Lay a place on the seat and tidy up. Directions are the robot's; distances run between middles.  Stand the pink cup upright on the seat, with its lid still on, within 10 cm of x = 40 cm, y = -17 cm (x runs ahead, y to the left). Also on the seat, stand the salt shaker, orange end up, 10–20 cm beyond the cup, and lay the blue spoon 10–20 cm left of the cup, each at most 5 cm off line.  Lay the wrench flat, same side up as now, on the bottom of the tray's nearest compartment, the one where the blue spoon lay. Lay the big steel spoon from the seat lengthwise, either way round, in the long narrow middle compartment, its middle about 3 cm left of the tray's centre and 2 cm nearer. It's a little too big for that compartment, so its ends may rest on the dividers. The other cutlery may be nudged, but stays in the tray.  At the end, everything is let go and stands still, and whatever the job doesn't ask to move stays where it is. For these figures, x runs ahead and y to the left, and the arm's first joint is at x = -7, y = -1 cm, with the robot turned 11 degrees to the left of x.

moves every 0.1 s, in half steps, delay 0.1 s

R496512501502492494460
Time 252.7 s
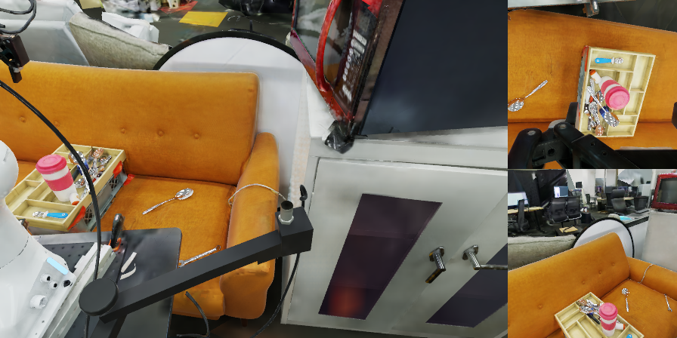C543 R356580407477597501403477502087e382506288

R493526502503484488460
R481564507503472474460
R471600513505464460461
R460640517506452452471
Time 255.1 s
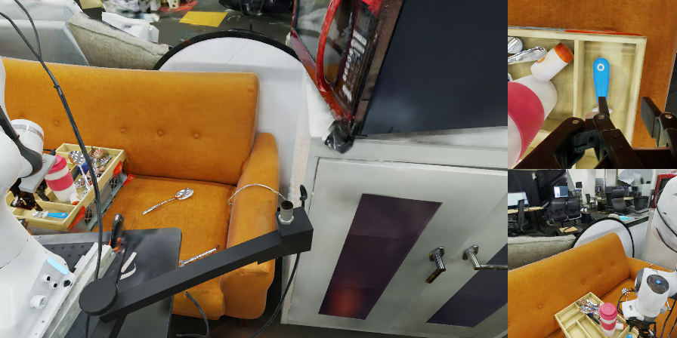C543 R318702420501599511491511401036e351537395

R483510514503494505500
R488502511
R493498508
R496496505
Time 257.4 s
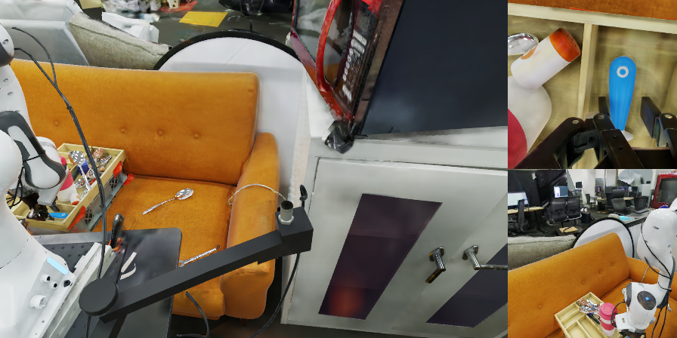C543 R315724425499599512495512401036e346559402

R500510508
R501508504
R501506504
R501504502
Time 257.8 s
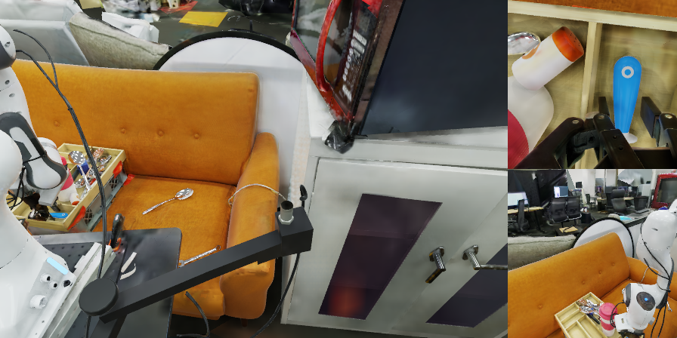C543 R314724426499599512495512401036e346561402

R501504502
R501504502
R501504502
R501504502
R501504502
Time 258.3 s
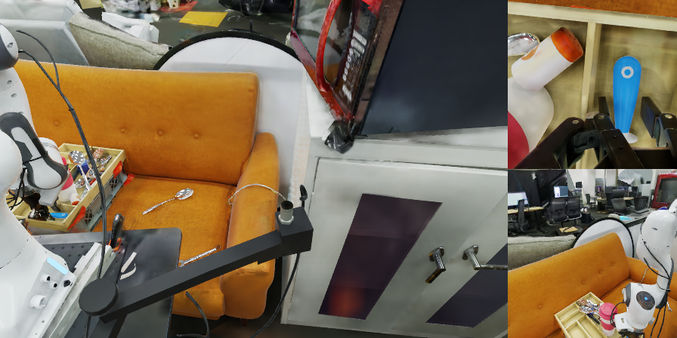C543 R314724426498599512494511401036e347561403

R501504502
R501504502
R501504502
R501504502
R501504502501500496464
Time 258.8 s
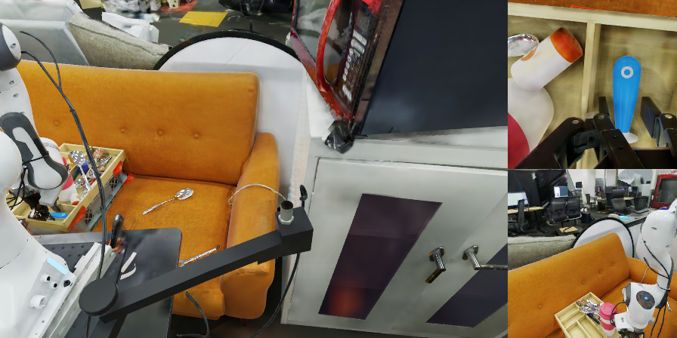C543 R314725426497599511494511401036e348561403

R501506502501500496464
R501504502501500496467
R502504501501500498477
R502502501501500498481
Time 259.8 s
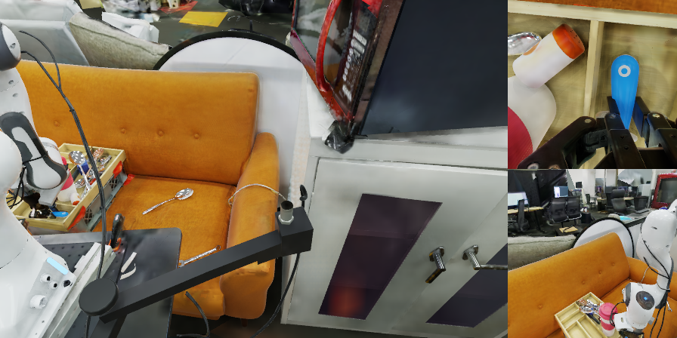C543 R314724427498599512494512401020e348559403

R525334493499490498490
R574330488499478498490
R618336482499468498490
R661372478496460499490
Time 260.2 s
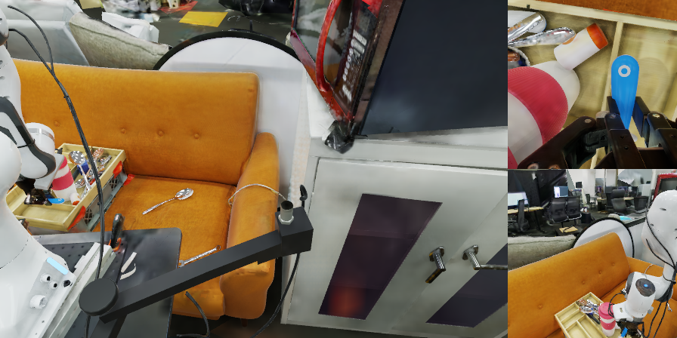C543 R317708431498599514501514401020e352546400

R684406476496454501490
R688448475495448503490
R681478478494446505490
R668510482494444507490
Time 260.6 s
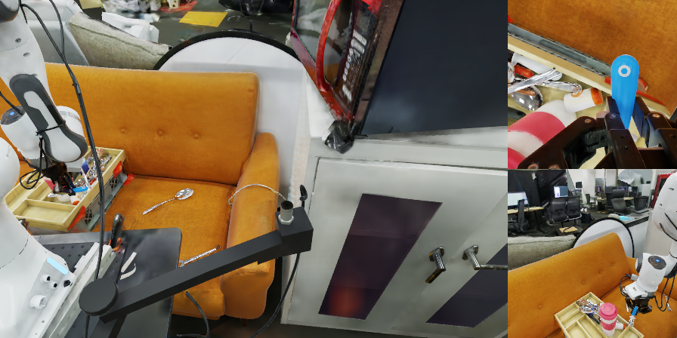C543 R344697431497599513525513404020e368535398

R653534484496444507490
R634564491496446507490
R621590493495448509490
R607612496495452509490
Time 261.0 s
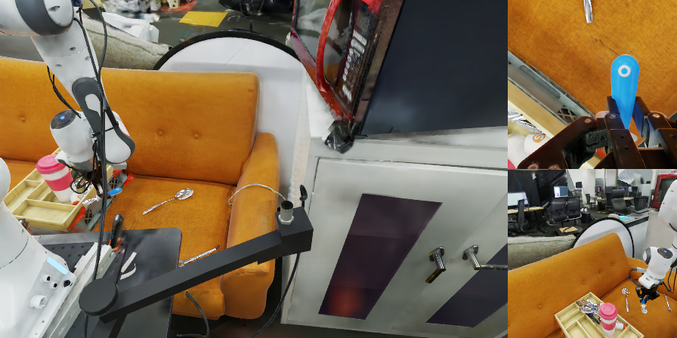C543 R373702430495599511550512414020e391540400

R597628497495456509490
R584642499493460510490
R575652499493464510490
R563662499493468510490
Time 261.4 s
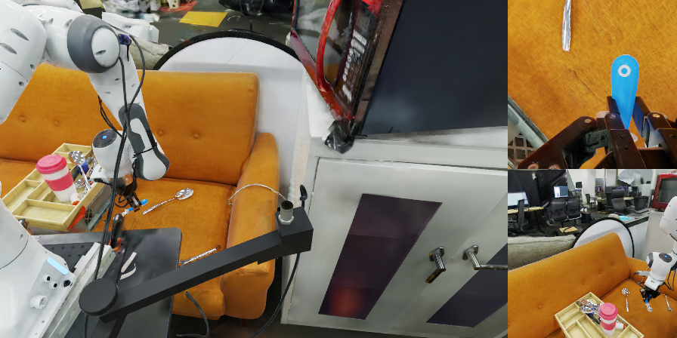C543 R392720430494599510567511426020e407558402

R555670497495470509490
R533648495495476509490
R514624494495480509490
R500586494495484509490
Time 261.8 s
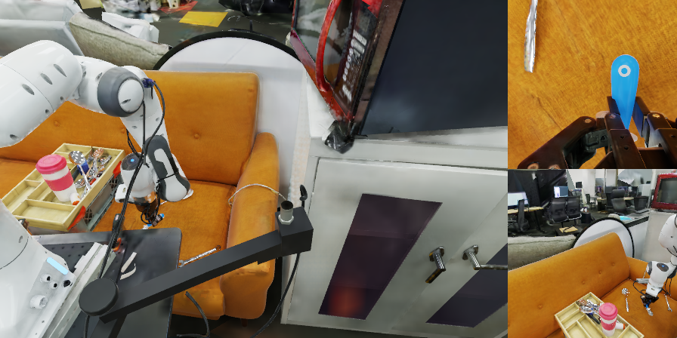C543 R401743430492599508575511434020e413582402

R494558498495488509490
R492532500496492507490
R494518500496494505490
R492508498496494505490
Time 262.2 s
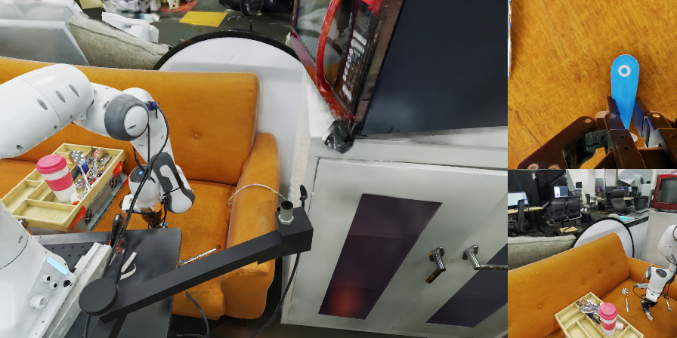C543 R402754430490599508576512437020e413595400

R492502493494494505490
R492498493494494505490
R492498491494494505490
R492498491495494503490
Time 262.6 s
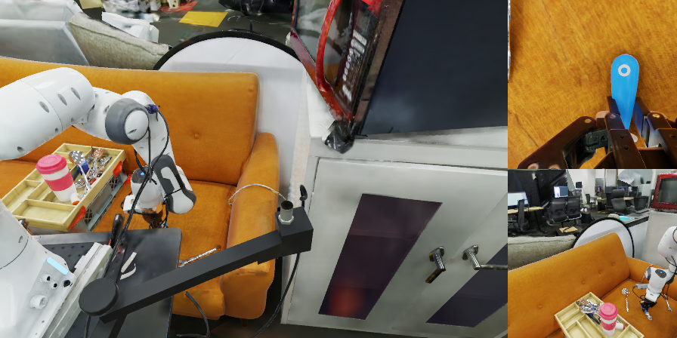C543 R402755430489599508577513437020e413597400

R492498491495496503490
R491498489495496503490
R493498490495496503490
R492498491
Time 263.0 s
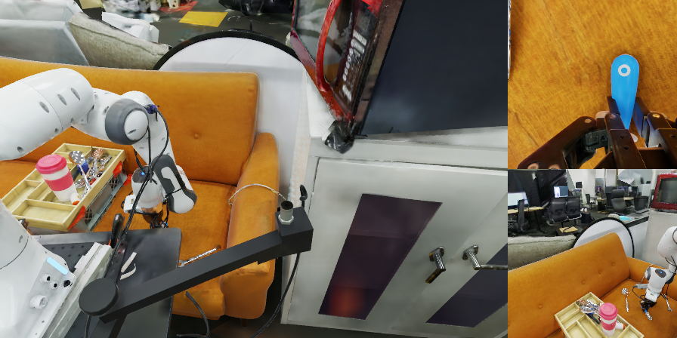C543 R402755430489599507577513438020e412597400

R494498492
R495498494
R495498494
R495498494
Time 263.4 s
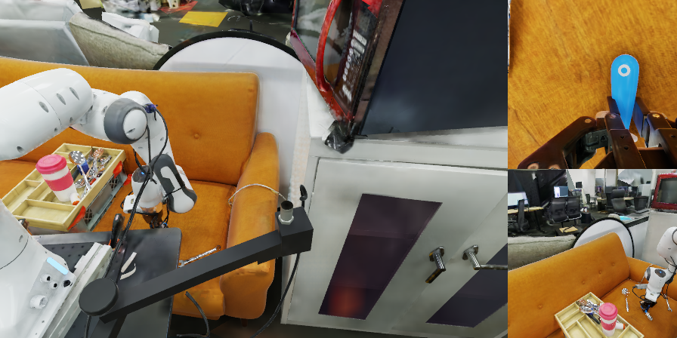C543 R401755430488599506578513439020e411597400

R497498497
hold
hold
hold
R500496500500500500519
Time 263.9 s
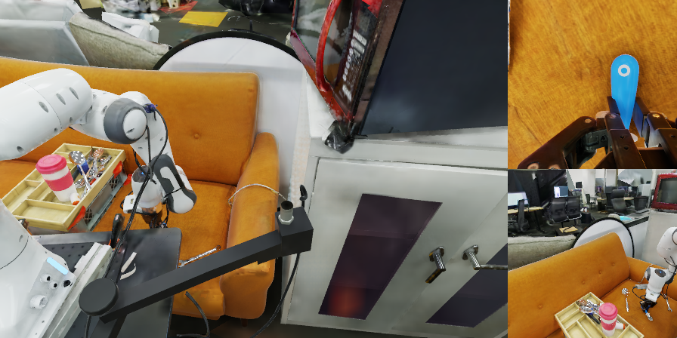C543 R401755429488599506578513439020e411598400

R500496500500500500519
R502484499500500500519
R502472499501500498511
R509440496500502494500
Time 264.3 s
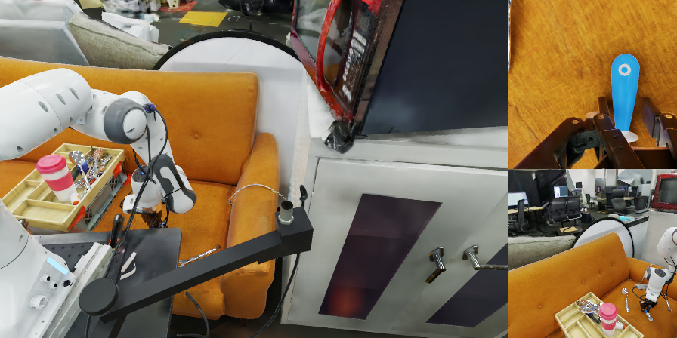C543 R401755429487599506578513439038e411597400

R516410494499506487500
R543394481502512463500
R566390465503518440500
R589396438505526424500
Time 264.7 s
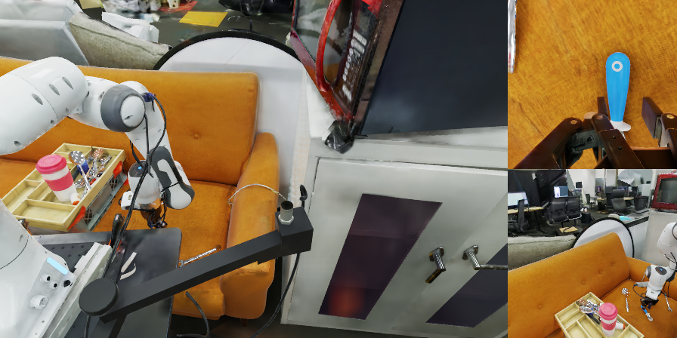C543 R404748429494600506577508437039e409588403

R598402420505530418500
R610410407509536434500
R622418396509540453500
R628432395508542486500
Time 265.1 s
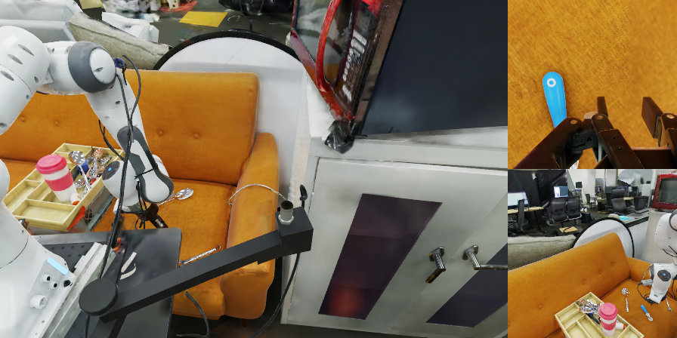C543 R417740419529595505566484427039e398573408

R634442397506544514500
R615456421508536531500
R593468439507532542500
R556482471508524536500
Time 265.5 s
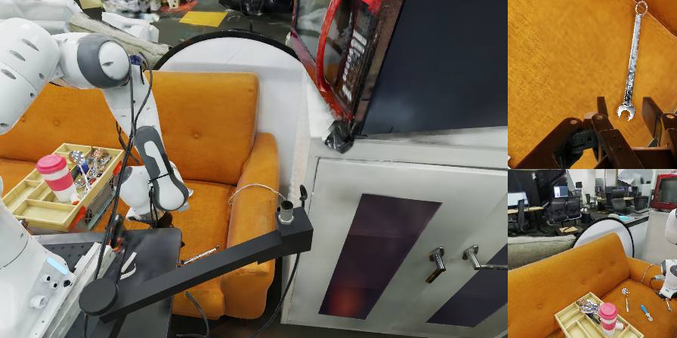C543 R435734403527596499552485416039e412567402

R532498497509516528500
R508502517508506517500e558508458
R490506526505498510500e526508481
R484506527505496506500
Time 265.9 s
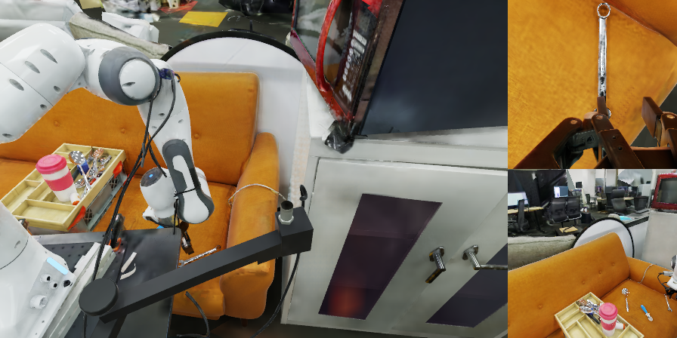C543 R443733397514599498544492411039e429566391

R488504521
R495502517
R501500513
R501500511
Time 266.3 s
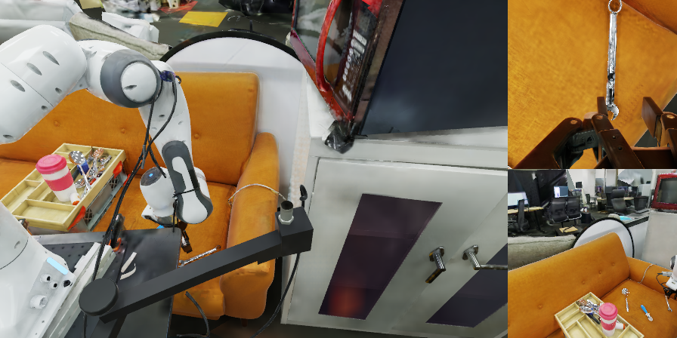C543 R441733399513599499546493411039e430567391

R500500506
hold
hold
hold
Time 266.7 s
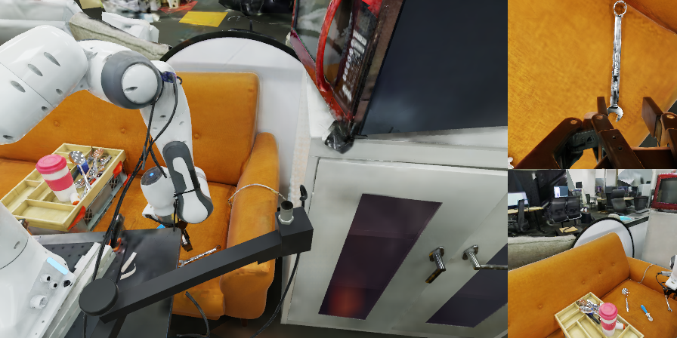C543 R441733401513599500546495411039e430567391

hold
hold
hold
hold
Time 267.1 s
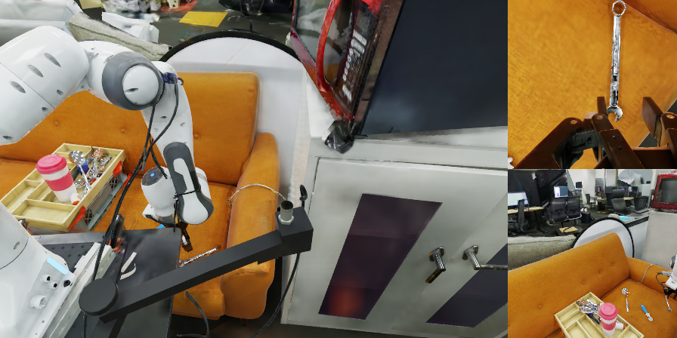C543 R441733400512599501545495411039e431567390

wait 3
R512516503498502501500
R521530508496504505500
R530564511495504509500
R536594512493506510500
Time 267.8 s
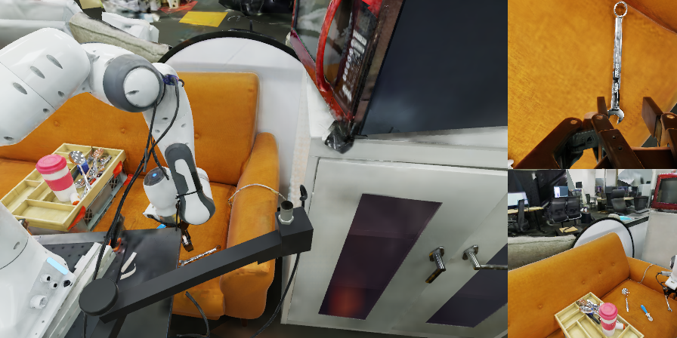C543 R442735401511599500545495411039e431570390

R529600508493504508500
R515596506496500505500
R505576506
R500554506
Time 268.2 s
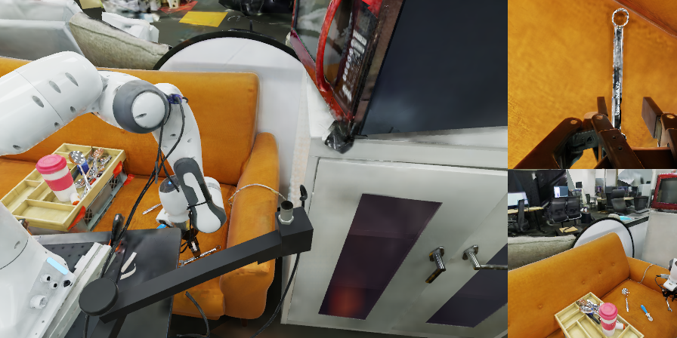C543 R446747401507600498543495410039e431583391

R504532507
R506520508
R507512506
R505508504
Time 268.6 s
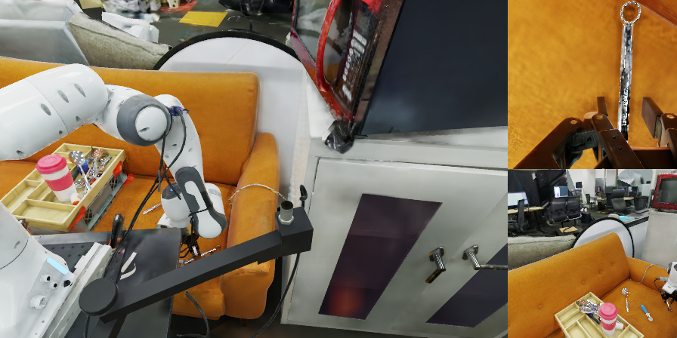C543 R446752402507600498544496410039e430590390

R504508501
R504508501
R504508499
R502506499
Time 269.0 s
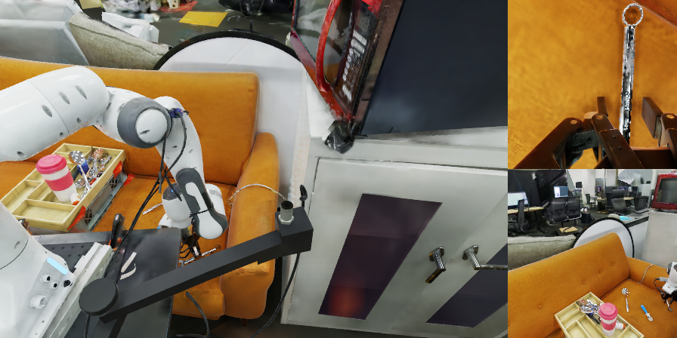C543 R446753402507600499544496410039e430591390

R502504501
hold
hold
hold
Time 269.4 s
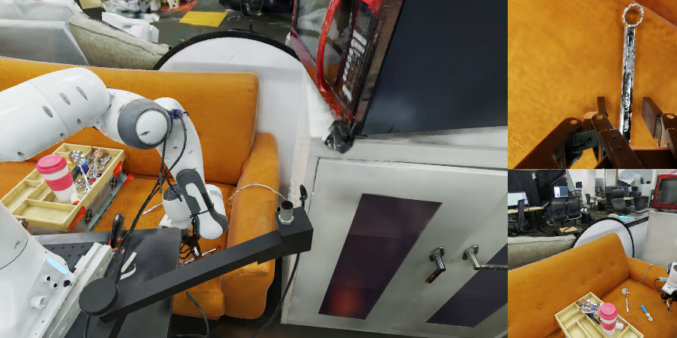C543 R446754402507600499544496410039e430592390

hold
hold
hold
hold
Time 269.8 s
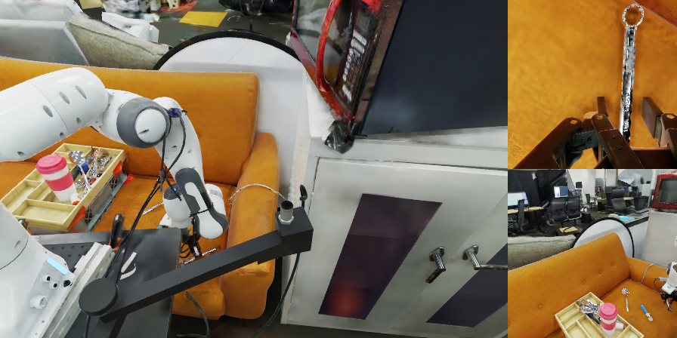C543 R447754402507600498544495410039e429592390

hold
hold
hold
R501504498500502500462
R501506498500502500462
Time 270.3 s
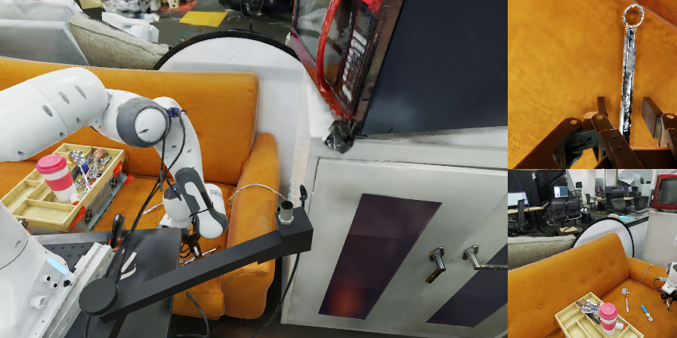C543 R446754402507600498544495410037e429592390

R501506498500500500465
R500504494498500499475
R499506498498500499484
R495506503500500500492
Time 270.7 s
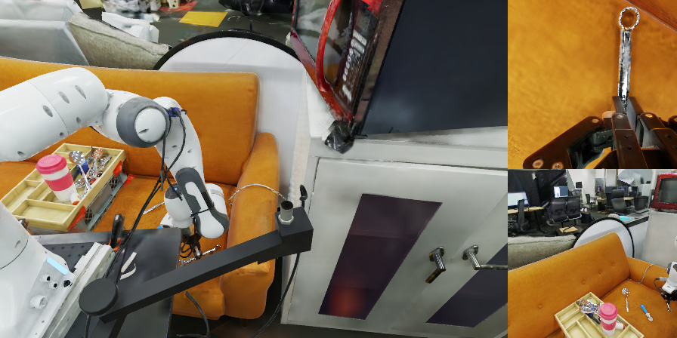C543 R447753402506600497543495410007e429593390

R491494502
R488480499
R476448503
R464416508500504500500
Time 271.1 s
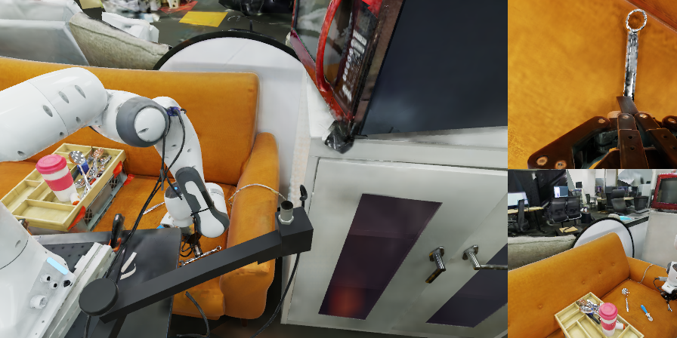C543 R447753403506600497544495410001e428592391

R433378516502508499500
R408346521503512497500
R381336522503514497500
R361332518504514495500
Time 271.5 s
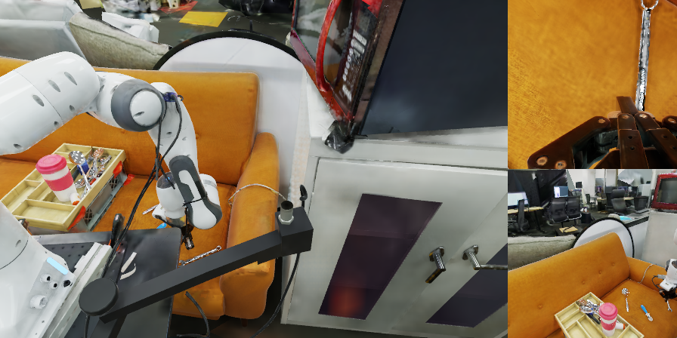C543 R438743407503600498541497409001e426581394

R349344512504516495500
R343354509502518492500
R340368506502518492500
R343378504505520491500e423356494
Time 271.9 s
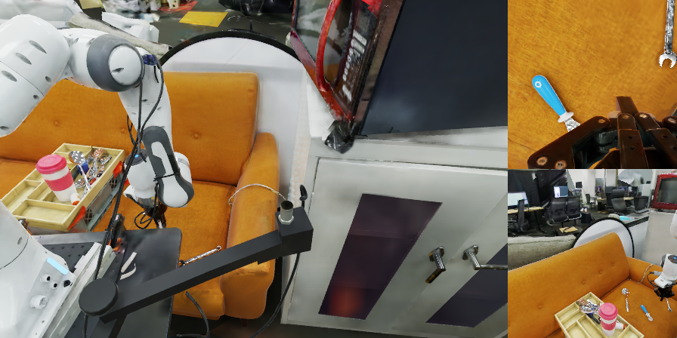C543 R416726412501600499534499406001e417562398

R341388508507520492500e427368487
R343394504507522492500
R348402502506522493500
R349408504507522492500
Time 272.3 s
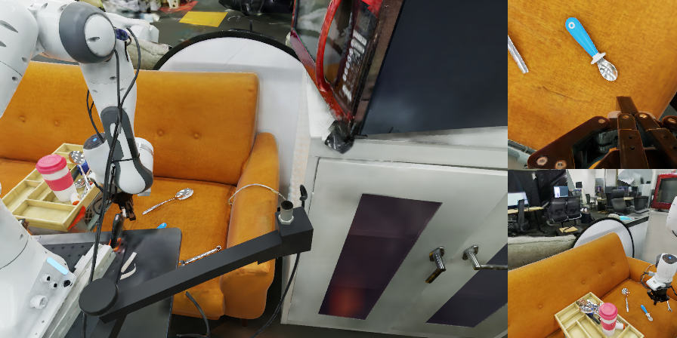C543 R389715417501600501524501403001e405549400

R345418509507522492500
R342426513507522492500
R342434513507522492500
R344442513509522492500
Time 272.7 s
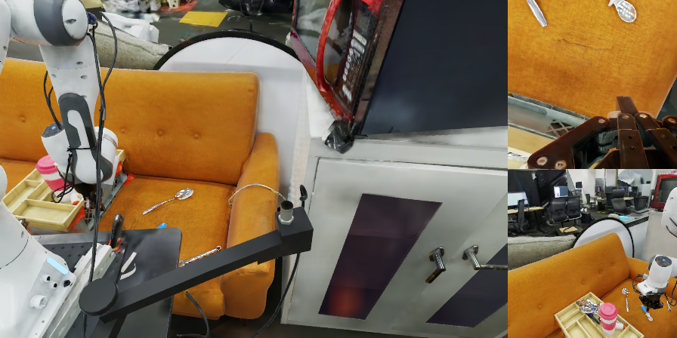C543 R363707421500600503513503401001e392542401

R348450514509522492500
R349458517509522492500
R348468521509520492500
R346478528509520492500
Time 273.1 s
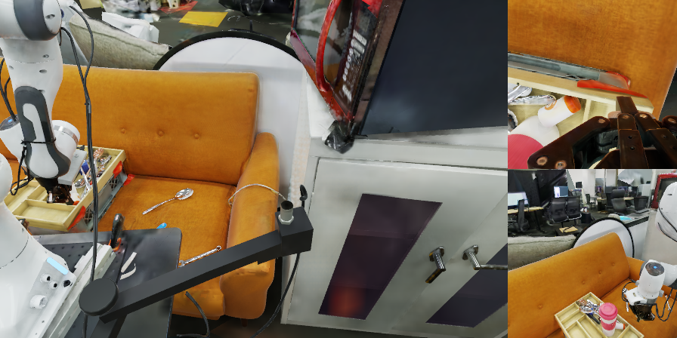C543 R336703423501600505501505400001e379540402

R344502530510520493500
R344526530508520494500
R384568519507516496500
R426604510505514497500
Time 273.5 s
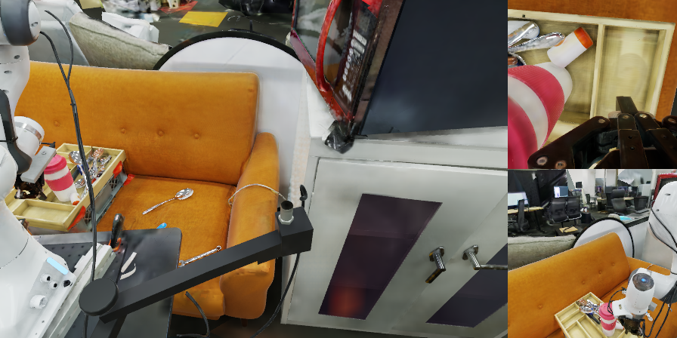C543 R311702427503600508492509401001e367544403

R470608504503510497500
R496598507503506497500
R505572512
R504548516507500498500
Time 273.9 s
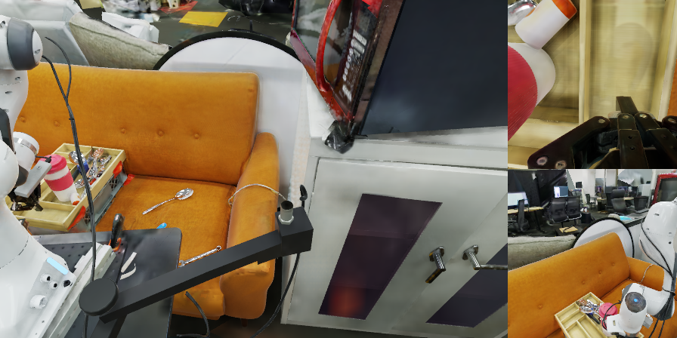C543 R305718426504600507487507401001e360557406

R500526515507498498500
R496514513507498498500
R497504512507498498500
R499500510507498498500
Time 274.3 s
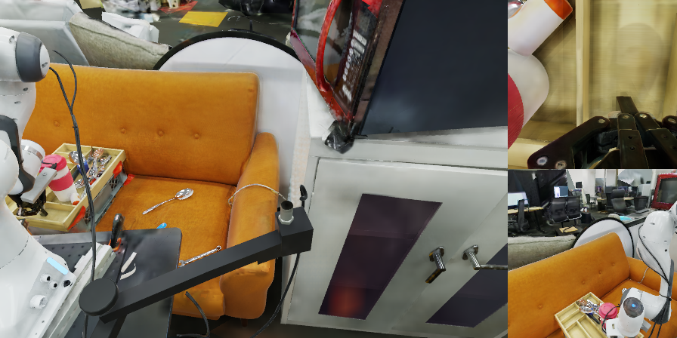C543 R305724427504600506486507401001e360564407

R502496509507498498500
R502492507507498498500e483488493
R502490507507498498500e485486494
R502490507507498498500
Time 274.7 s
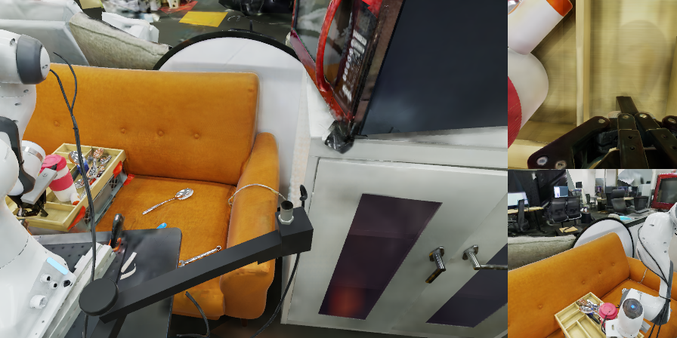C543 R304725427504600507486507401001e359565407

R502490507507498498500
R502490507507498498500
R502490507507498498500
R502490507507498498500
R502474507507498498527
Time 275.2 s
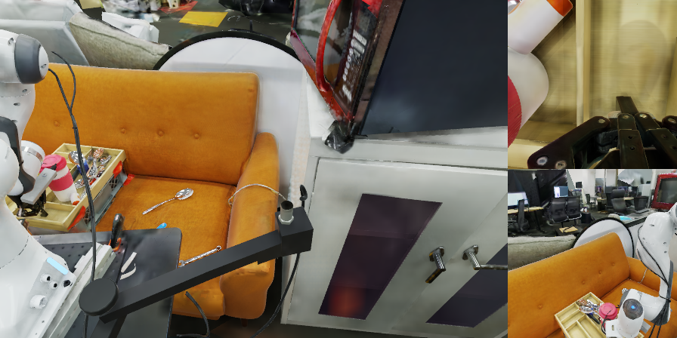C543 R304725427505600507486507401001e359565407

R502458507507498498527
R503424505506498500524
R502394499504498499515
R543368488503492497506
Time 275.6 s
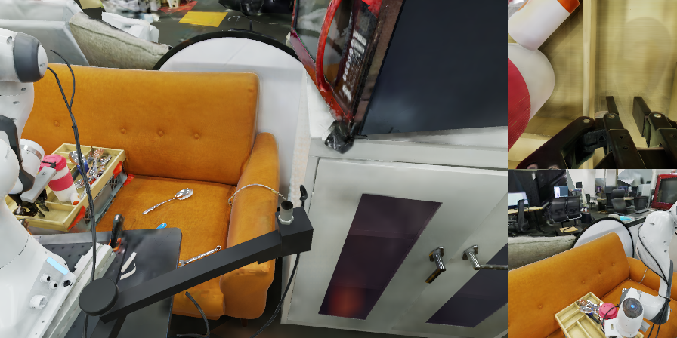C543 R304723429504600508486509401025e359562407

R588354476499486496500
R648374462497482495500
R689398451495480496500
R710428444495478496500
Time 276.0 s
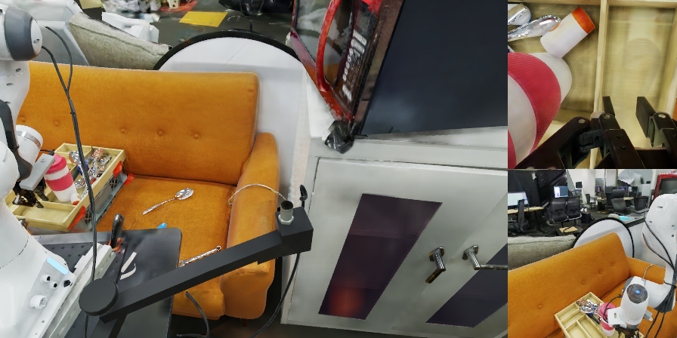C543 R312709429504600509491509401028e364550405

R713448439495476496500e583412466
R705462441495474496500e577434470
R694470442495474496500
R686476448494474498500
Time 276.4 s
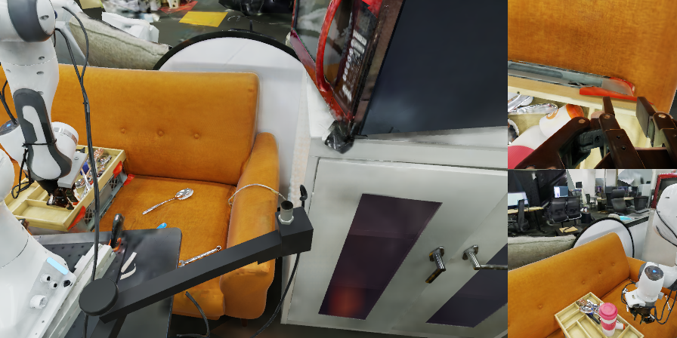C543 R344706423505600506501506400028e378541402

R681482450496474499500
R680488452496474501500
R680494454496474501500
R675506455494474500500
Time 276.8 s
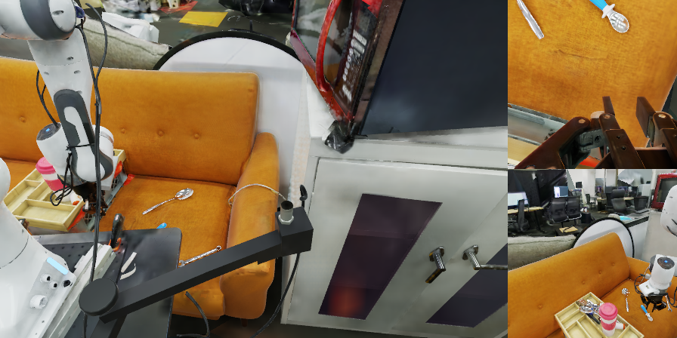C543 R372708417506600503513503401028e391541401

R671516456494474500500
R667530463495474503500e611536476
R664540466495474503500e611548476
R661552468494476505500
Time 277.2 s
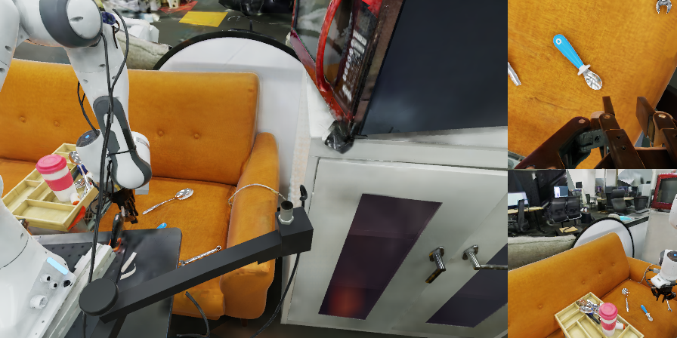C543 R401711411508600501524499403028e405544398

R661560469494476505500
R656572472496476505500
R653580476496476505500
R628582481498480506500
